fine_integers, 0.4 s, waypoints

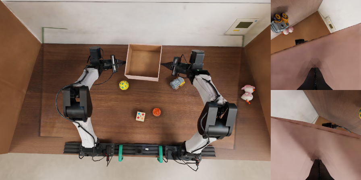R 471 -118 210, 38 87 -32, -86 20 -47, 0. L 495 92 185, 25 -95 -19, 84 11 53, 0. Camera 66 16 903, 33 2 -94, 3 -100 -1
47097,-11784,21026,-14324,12825,4285,0,49536,9175,18506,14493,10555,-5435,0

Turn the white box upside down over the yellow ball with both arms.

45734,-9018,21390,-16277,9366,2500,0,48221,7915,20904,15587,7670,-3532,0
